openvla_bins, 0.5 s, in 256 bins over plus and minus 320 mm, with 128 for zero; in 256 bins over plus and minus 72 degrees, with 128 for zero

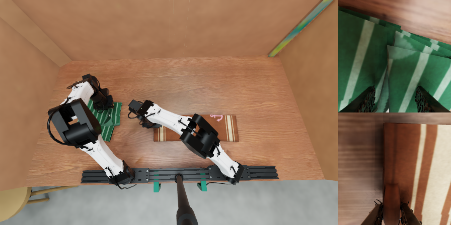R -83 73 785, 3 33 94, 100 -2 -2, 12. L -360 -27 814, 3 36 93, 97 -23 6, 39. Camera 782, -2 -34 -94

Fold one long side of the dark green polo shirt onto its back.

128 128 128 128 128 128 0 128 128 128 128 128 128 103
